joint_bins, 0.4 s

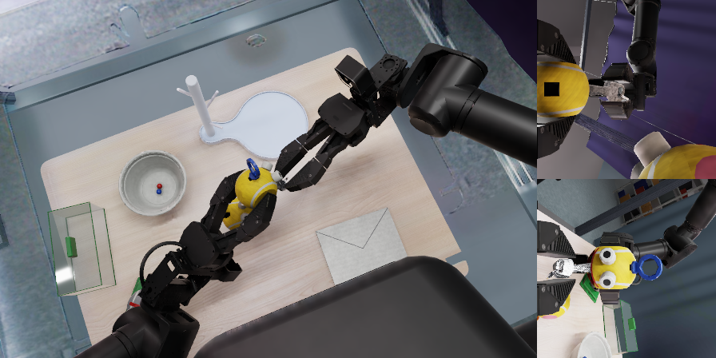R joints -19 -53 44 -92 -43 4 79, 302 -91 198, -35 90 -26, 91 25 -34, 26. L joints -25 43 -93 -90 -120 59 21, 300 -38 235, 36 -85 38, 91 24 -34, 56. Camera 146 8 904, 23 -10 -97, -38 -92 0

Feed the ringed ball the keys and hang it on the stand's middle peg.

126 127 128 121 126 134 124 0 128 128 128 128 128 128 128 95
